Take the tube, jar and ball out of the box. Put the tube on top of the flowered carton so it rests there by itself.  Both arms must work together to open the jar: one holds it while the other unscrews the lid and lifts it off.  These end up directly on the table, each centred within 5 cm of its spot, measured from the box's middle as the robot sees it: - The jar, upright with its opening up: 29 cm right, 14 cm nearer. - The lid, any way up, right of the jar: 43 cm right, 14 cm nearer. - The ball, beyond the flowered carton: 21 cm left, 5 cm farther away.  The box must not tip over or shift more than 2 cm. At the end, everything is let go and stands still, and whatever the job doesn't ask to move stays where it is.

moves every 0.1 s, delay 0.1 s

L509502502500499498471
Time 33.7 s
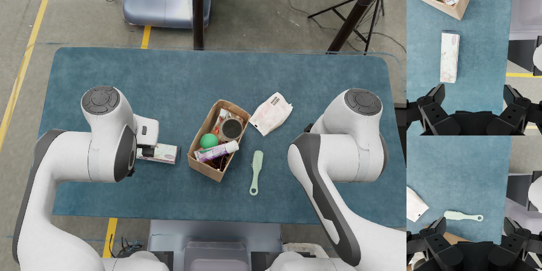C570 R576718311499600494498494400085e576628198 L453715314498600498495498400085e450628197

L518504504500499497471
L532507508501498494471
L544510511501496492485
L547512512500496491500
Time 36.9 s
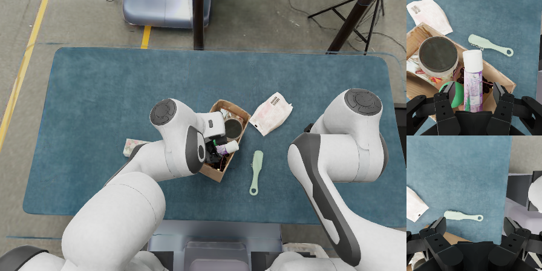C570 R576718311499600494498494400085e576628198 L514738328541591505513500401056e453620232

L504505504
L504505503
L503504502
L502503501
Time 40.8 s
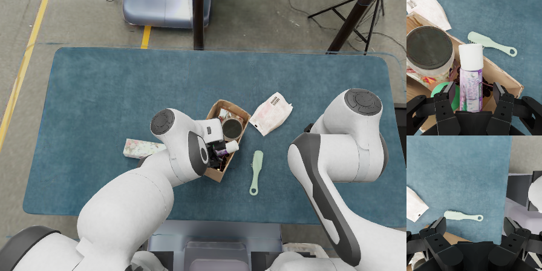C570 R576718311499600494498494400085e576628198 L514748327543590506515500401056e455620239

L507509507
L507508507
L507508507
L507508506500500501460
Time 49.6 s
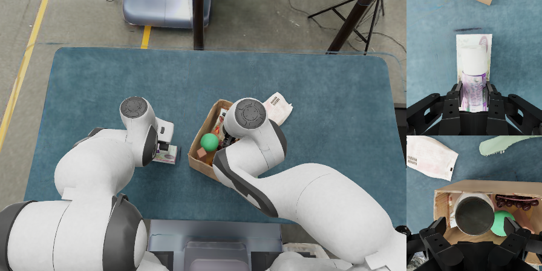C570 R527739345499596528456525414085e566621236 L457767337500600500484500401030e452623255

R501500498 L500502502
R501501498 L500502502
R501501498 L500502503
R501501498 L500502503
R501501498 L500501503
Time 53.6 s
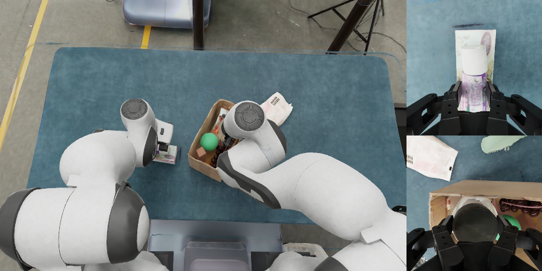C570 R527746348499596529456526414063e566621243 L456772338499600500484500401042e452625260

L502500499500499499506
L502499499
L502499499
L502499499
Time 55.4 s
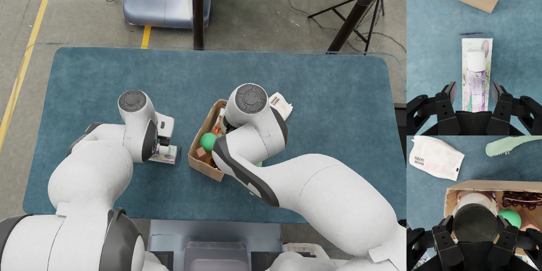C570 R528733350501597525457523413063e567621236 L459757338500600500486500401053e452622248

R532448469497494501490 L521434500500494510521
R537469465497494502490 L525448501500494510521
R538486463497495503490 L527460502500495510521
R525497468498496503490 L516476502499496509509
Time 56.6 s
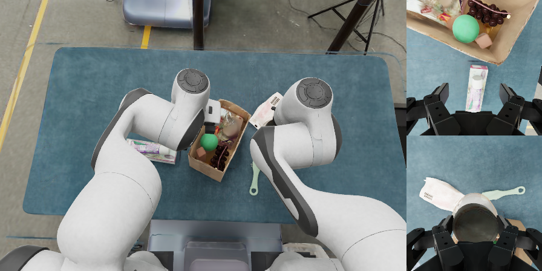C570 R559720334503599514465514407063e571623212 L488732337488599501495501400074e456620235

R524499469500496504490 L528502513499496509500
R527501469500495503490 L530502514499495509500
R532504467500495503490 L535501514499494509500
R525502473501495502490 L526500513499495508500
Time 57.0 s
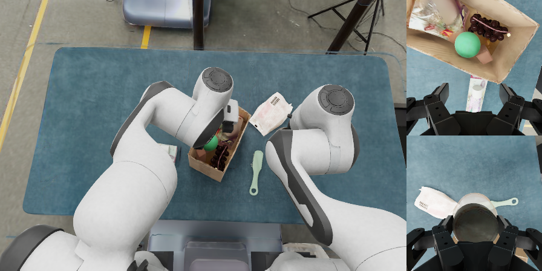C570 R568721328501599511466511406063e572624207 L498732338485599500497500400074e458621240

R525508473501495502490 L526501514500496508500
R525513472500494501490 L526503515500496509500
R528519470499494501490 L530504515500495509500
R528527471499494501490 L528505514500495509500
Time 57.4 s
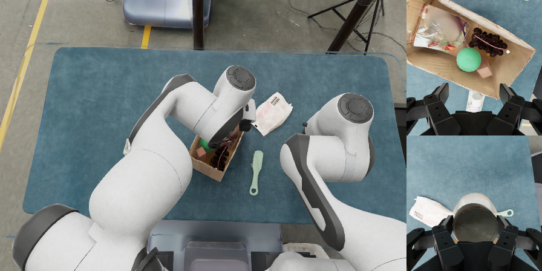C570 R577724323500600508469508405063e573625204 L509733338482598499499499400074e461622246

R525533474499494501490 L524505514501496508500
R521537478500493501490 L517506514501496508500
R514542483500493501490 L507504514501496507500
R510547487500493501490 L499501513501497507500
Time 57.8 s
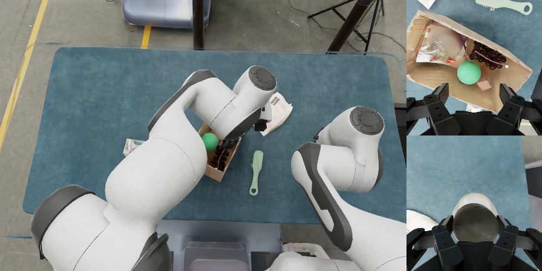C570 R586734316501600504472504404063e573625204 L518735339480598498501498400074e464623252

R507550491499494501490 L495499513501497506500
R503538494499495501490 L493498512502497506500
R502536496499495501490 L493498511502497506500
R501532498500496501490 L492498511502497506500
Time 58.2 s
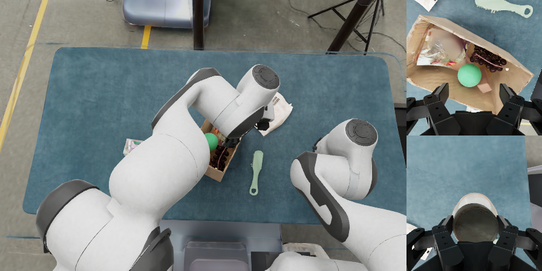C570 R589746313501600502475502403063e574623211 L519735339479598498501498400074e464624255

R501530499500496501490 L494499510501498505500
R500528497500496501490 L497500507501499503500
R500524497500496501490 L499502504
R500517498501497502490 L499502502
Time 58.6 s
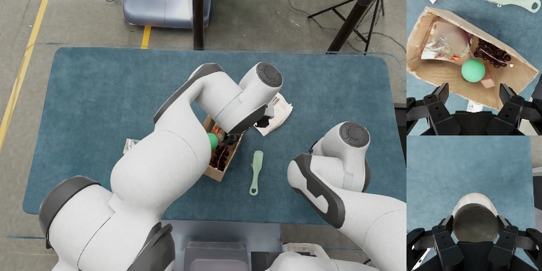C570 R589754313501600500477500403063e575621220 L517734342475597499503500400074e465625256

R500514498502497501490 L499500500
R500511498502497501490
R500510498502497501490 L500498499
R500510497502497501490 L500498498
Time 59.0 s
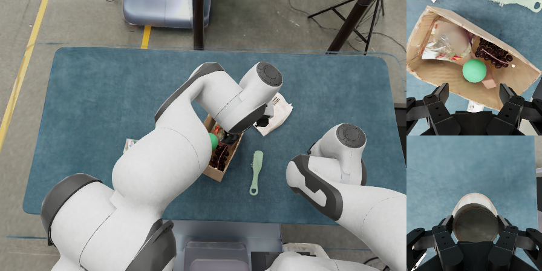C570 R590759313501600498478499403063e576620226 L517735342474597499504500400074e465625257

R500511497502497501490 L500498498
R500511497502497501490 L499498498
R500508497502497501490 L498498499
R499505497502498501490 L498498499
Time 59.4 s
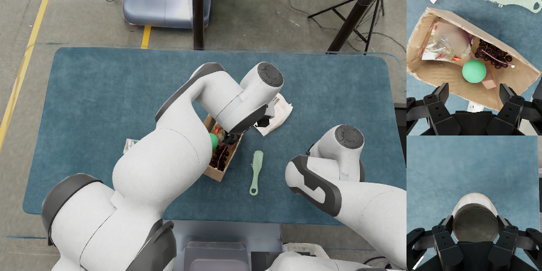C570 R590762313501600498479498402063e576620229 L518735342474597499503500400074e465625257

R499502497502498501490 L498498499
R499500498503498501490 L499498499
R499499498503498501490 L499498498
R499499498503498501490 L499499498
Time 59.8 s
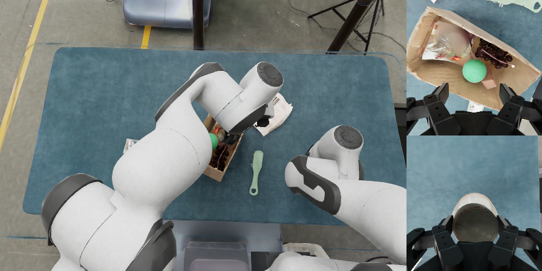C570 R590763313501600498479498402063e577620231 L517735342474597499503500400074e465625257

R499499497 L499499498
R498499497 L499500498
R497498498 L499500498
R497497499 L499501498
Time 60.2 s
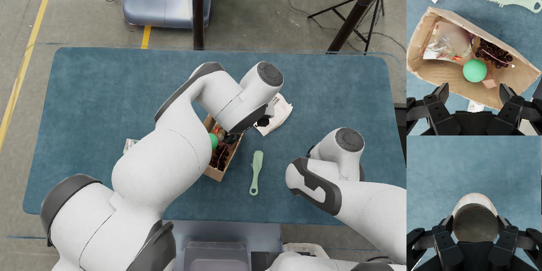C570 R591763313501600499480499402063e577620231 L517735342474597499503500400074e465625257

R497496500 L499501498
R497496500 L499501498
R497497500
R497498499
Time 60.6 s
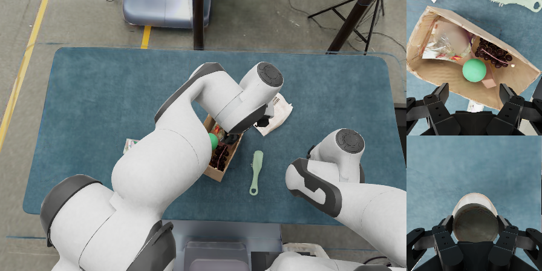C570 R590763313501600500481500402063e577620230 L517735342474597499503500400074e465625257

R498500499
hold
hold
hold
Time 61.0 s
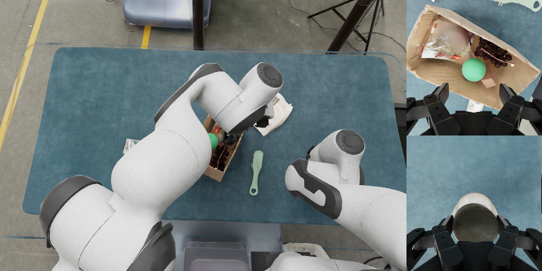C570 R590762313500600501480501402063e577620229 L517735342474597499503500400074e465625256

hold
R501508499 L498510501
R502515499 L495520501
R502518499 L491534502
R503520500 L488545504
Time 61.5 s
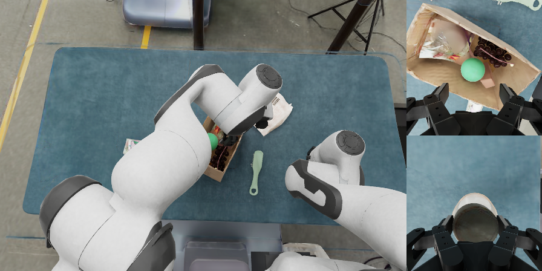C570 R590763312500600501480500402063e577620229 L516736341474597499503500400074e465625256

R502518502 L490539506
R502517503 L491543507
R502517504 L492545508
R502514505 L492550508
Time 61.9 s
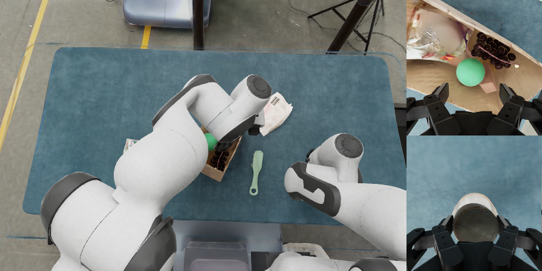C570 R590766311500600500480500402063e577620232 L512746340474597499502499400074e465626259

R501511505 L491554508
R501509504 L493549508
R501507505 L495542508
R501506505 L497533508
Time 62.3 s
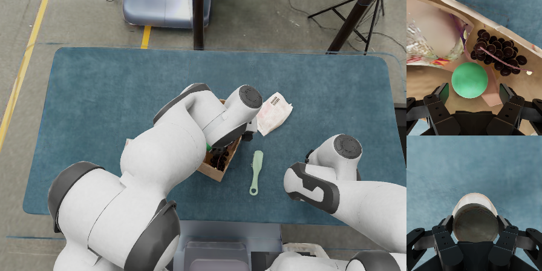C570 R590768311500600500480500402063e578620235 L509758340474596499502499400074e466628264

R501506505 L498527509
R501506505 L499519509
R501505504 L500514508
R501504503 L501511507
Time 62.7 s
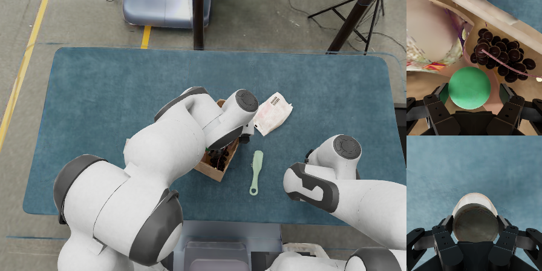C570 R590768311500600501480501402063e578620236 L508764340474596498502499400074e467629267

R501504503 L501510507
R501504502 L501510507
R501504502 L501510507
R501504502 L501509506500498500460
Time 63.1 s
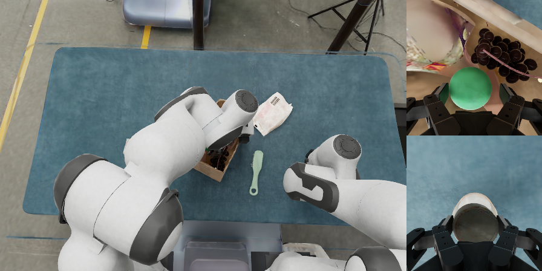C570 R590768311500600501480501402063e578620236 L508764340474597499502500400074e467630268

R501504502 L502507505500498500460
R501504502 L502504505500499500460
R501504502 L503501504500500500460
R501504502 L503501503500500500460
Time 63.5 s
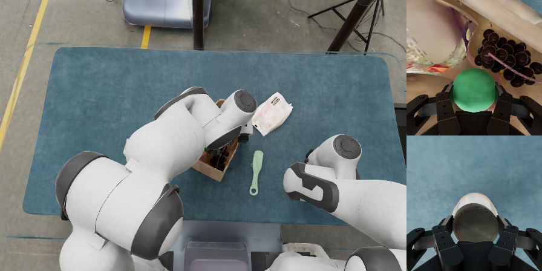C570 R590768311500600501480501402063e578620236 L507766341474597499504500400052e467630269

R501504502 L503501503499500500460
R501504502 L503501503499500500460
R501504502 L503501502
R501504502 L502501502
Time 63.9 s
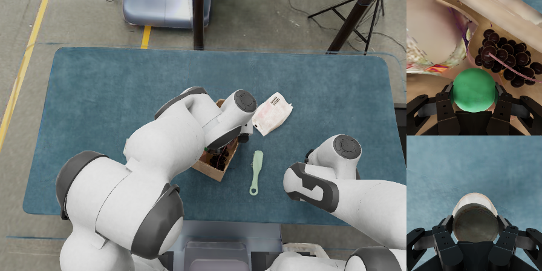C570 R590768311500600501480501402063e578620236 L508766341474597499504500400052e467630269

R501504502 L502501501
R501504502 L502501501
R501504502 L502501501
R501504502 L502501501
R501504502 L504492502
R501504502 L507483502
R501504502 L509469502500498500490
R501504502 L509458500500495499490
R501504502 L507447497500490498490
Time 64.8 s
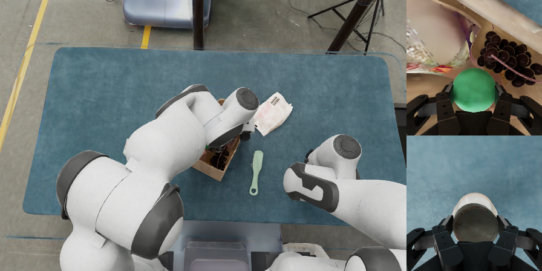C570 R590768311500600501480501402063e578620236 L509764343474597500504501400052e467630269

R501504502 L504439492500486498490
R501504502 L501434489500484497490
R501504502 L499446487500487498490
R501504502 L496448487500486497490
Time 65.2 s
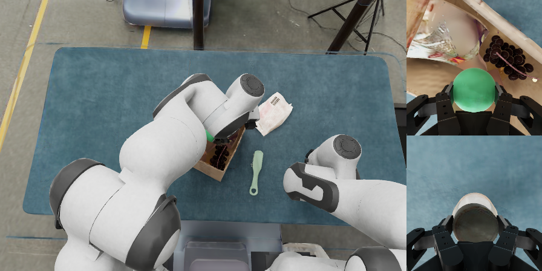C570 R590768311500600501480501402063e578620236 L511749346476597499517504402052e466627264

R501504502 L494449486500483496490
R501504502 L493451487500483496490
R501504502 L481455491500481495490
R501504502 L471461494500479495490
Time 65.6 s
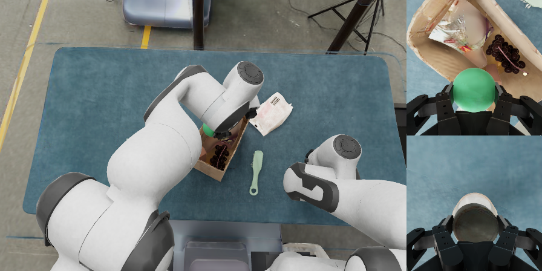C570 R590768311500600501480501402063e578620236 L509738347478597498533506406052e463625258

R501504502 L469470494500482495490
R501504502 L463479495500483495490
R501504502 L461487494500483494490
R501504502 L459492493500483494490
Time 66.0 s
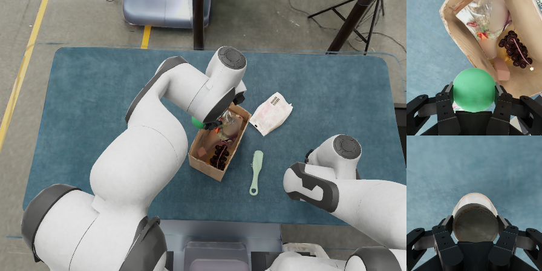C570 R590768311500600501480501402063e578620236 L498733351480598497549507413052e460624255

R501504502 L469493490500487494490
R501504502 L469495491501486494490
R501504502 L469496493502485494490
R501504502 L465497495502483493490
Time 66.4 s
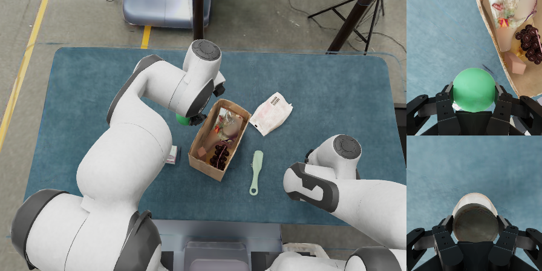C570 R590768311500600501480501402063e578620236 L487734354482598495560507420052e458623255

R501504502 L463504496503481492490
R501504502 L463509496503480492490
R501504502 L471511494503482493490
R501504502 L479519493503482493490
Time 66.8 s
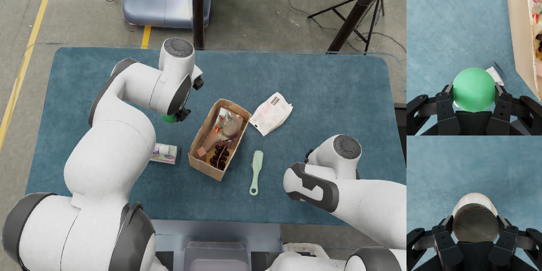C570 R590768311500600501480501402063e578620236 L474737357486599495573507433052e456623255

R501504502 L485527494503481492490
R501504502 L491528495503482492490
R501504502 L495536495502482493490
R501504502 L498540495502482493490
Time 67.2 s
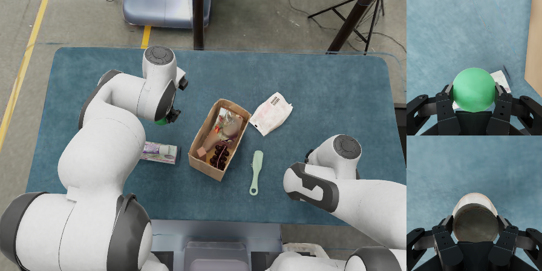C570 R590768311500600501480501402063e578620236 L466745358490599497584507447052e454624258

R501504502 L501544495502482493490
R501504502 L503531495501487494490
R501504502 L503529495501487494490
R501504502 L503525496502488495490
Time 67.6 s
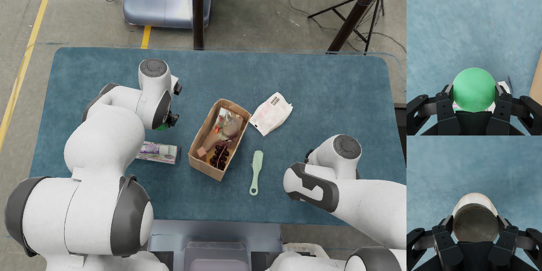C570 R590768311500600501480501402063e578620236 L465758358494600497592505460052e454626265

R501504502 L503523496503488495490
R501504502 L503522495502489495490
R501504502 L503519494501490495490
R501504502 L503511495501492496490
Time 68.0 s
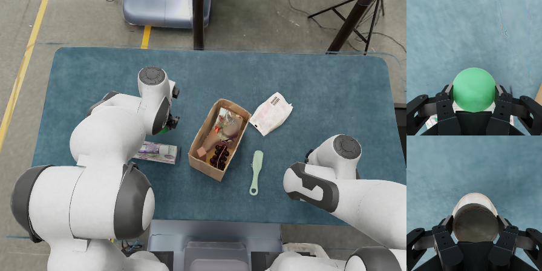C570 R590768311500600501480501402063e578620236 L464767358496600498595503470052e454629270

R501504502 L503508496501494496490
R501504502 L503505496501494497490
R501504502 L503504496501495497490
R501504502 L503504495501495497490
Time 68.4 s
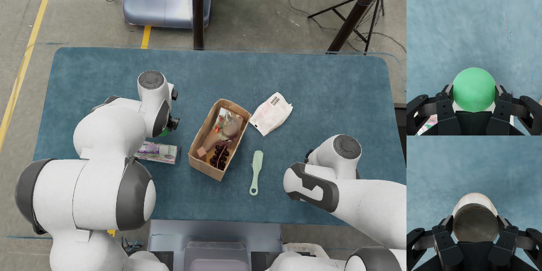C570 R590768311500600501480501402063e578620236 L464771358497600498597502475052e454631273

R501504502 L502504495501495497490
R501504502 L502505495502495497490
R501504502 L502503495501495497490
R501504502 L503500495501496497490
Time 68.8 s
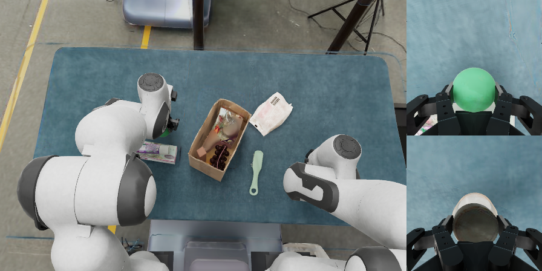C570 R590768311500600501480501402063e578620236 L464774358498600499598502478052e454632275

R501504502 L503497495501497497490
R501504502 L503495496501498497490
R501504502 L503494496501498497490
R501504502 L503494495501498498490
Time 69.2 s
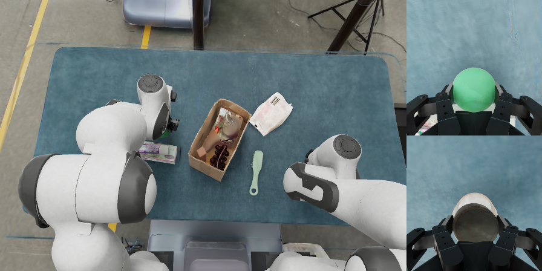C570 R590768311500600501480501402063e578620236 L464775358499600499598501480052e454632276

R501504502 L502494495
R501504502 L502494495
R501504502 L502494496
R501504502 L501493497
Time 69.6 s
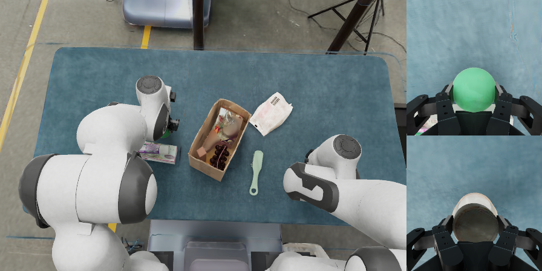C570 R590768311500600501480501402063e578620236 L465775358500600500598500482052e454632275

R501504502 L500494498
R501504502 L499496498
R501504502 L499499499
R501504502
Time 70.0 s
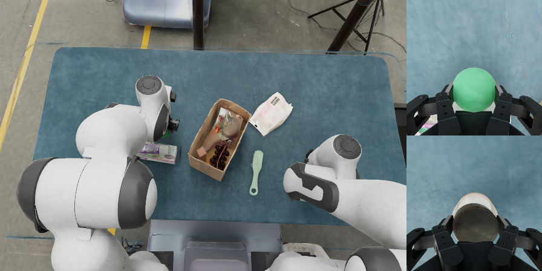C570 R590768311500600501480501402063e578620236 L465773357500600500598500481052e454631274

R501504502
R501504502
R501504502
R501504502
R501504502
R501504502
R501504502
R501504502
R501504502
R501504502
R501504502
R501504502
R501504502
R501504502
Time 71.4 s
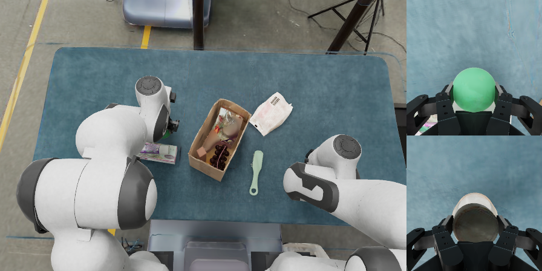C570 R590768311500600501481501402063e578620236 L465774356500600500598500481052e454631273

R501504502 L500500502
R501504502 L500499502
R501504502 L500499502
R501504502
R501504502
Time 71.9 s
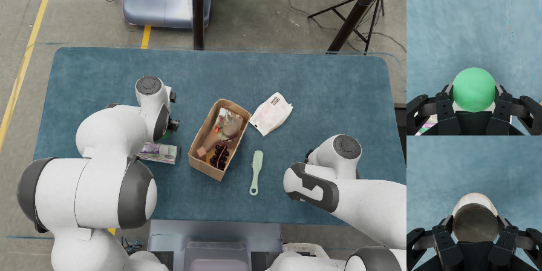C570 R590768311500600501481501402063e578620236 L465774357500600500598500481052e454631274

R501504502
R501504502
R501504502
R501504502 L500505500
R501504502 L500509500
R501504502 L500511500
R501504502 L500512501
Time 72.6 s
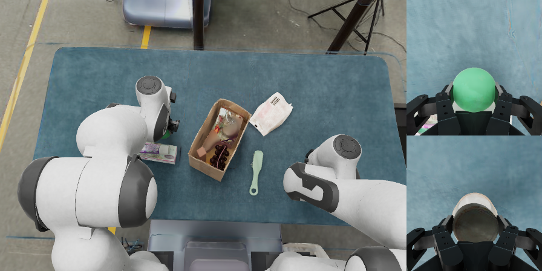C570 R590768311500600501481501402063e578620236 L465775356500600499598500481052e454631274

R501504502 L500511503
R501504502 L500510504
R501504502 L500507504
R501504502 L500504504
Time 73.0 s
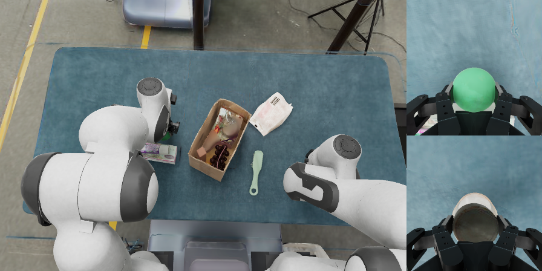C570 R590768311500600501481501402063e578620236 L465778356500600498598500481052e454632276

R501504502 L500502504
R501504502 L500501504
R501504502 L500501504502500500533
R501504502 L500501504502500500533
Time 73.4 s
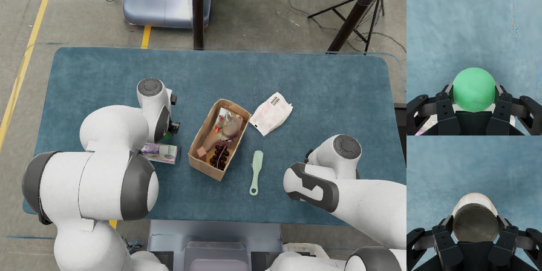C570 R590768311500600501481501402063e578620236 L465778356500600498598500481052e454633277

R501504502 L500501504502500500533
R501504502 L500501504502500500527
R501504502 L500501502502500500515
R501504502
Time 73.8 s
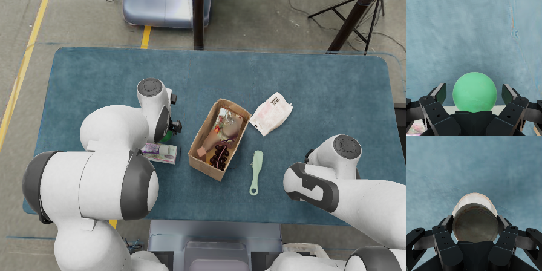C570 R590768311500600501481501402063e578620236 L465778357500600499598500481083e454633277

R501504502
R501504502 L499500498
R501504502 L499500498
R501504502 L499500498
R501504502 L499500498
R501504502 L499500498
R501504502 L499500498
R501504502 L500500498
R501504502 L500499498
R501504502 L500490498
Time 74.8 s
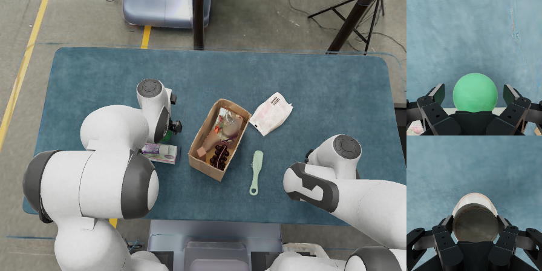C570 R590768311500600501481501402063e578620236 L465779357500600500598500481085e454633277

R501504502 L500481499
R501504502 L500468499
R501504502 L501457498
R501504502 L504441495502503497500
R501504502 L506430492505506494500
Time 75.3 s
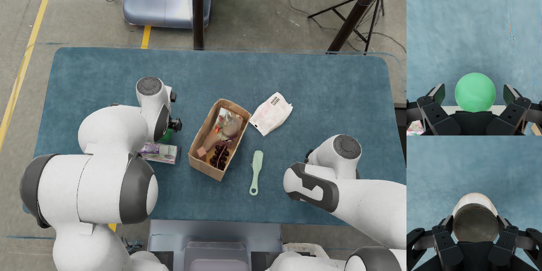C570 R590768311500600501481501402063e578620236 L465774358500600501598500481085e454631274

R501504502 L511421489507509491500
R501504502 L513416483509510490500
R501504502 L520418477510511489500
R501504502 L527421472511512488500
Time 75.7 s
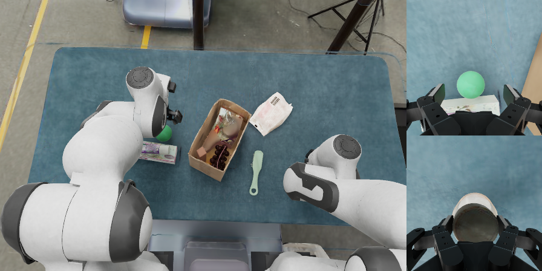C570 R590768312500600501481501402063e578620236 L468754360508599510596495472085e454625259

R501504502 L534438467510512489500
R501504502 L539454465509511489500
R501504502 L543466464509511490500
R501504502 L532480472506508493500
